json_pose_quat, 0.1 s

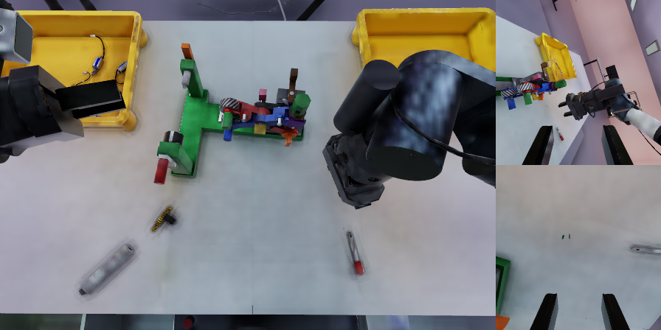R 265 -167 107, -4 0 -100, -96 -29 3, 41. L 309 158 323, 37 -90 -22, -31 -34 89, 45. Camera 143 3 602, 29 0 -96, 1 -100 0
{"right": {"position": [0.265, -0.167, 0.107], "rotation": [0.010, 0.804, -0.595, -0.015], "gripper": 0.041}, "left": {"position": [0.309, 0.158, 0.323], "rotation": [0.574, 0.780, -0.015, 0.250], "gripper": 0.045}}

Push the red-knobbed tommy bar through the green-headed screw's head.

{"right": {"position": [0.242, -0.177, 0.091], "rotation": [0.014, 0.859, -0.512, -0.018]}}
